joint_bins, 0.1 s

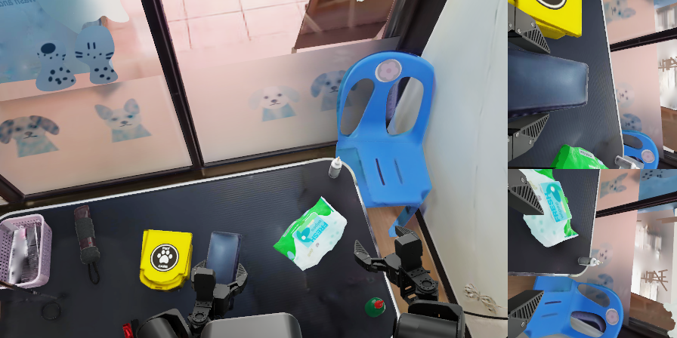R joints 28 -10 -35 -156 -4 68 42, 373 -353 185, 79 18 -59, 24 -97 3, 108. L joints 13 32 -31 -140 46 46 51, 360 59 84, 76 -16 -63, -20 -98 1, 92. Camera 28 -18 1281, 46 -3 -89, -10 -99 -2

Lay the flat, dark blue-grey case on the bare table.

128 128 128 128 128 128 128 255 126 130 120 140 119 119 115 179
